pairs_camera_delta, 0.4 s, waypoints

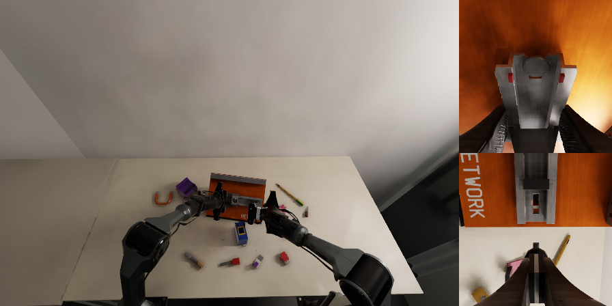R 165 233 858, 6 4 100, 11 -99 4, 11. L -11 215 936, 54 9 83, 12 -99 3, 44. Camera 926, 2 -67 -74

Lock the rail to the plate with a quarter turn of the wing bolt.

R: position x=+0 y=+0 z=+0 grip=-11 | L: position x=-9 y=+0 z=+1 rotation rx=-0.3 ry=+0.7 rz=+0.3 grip=-44
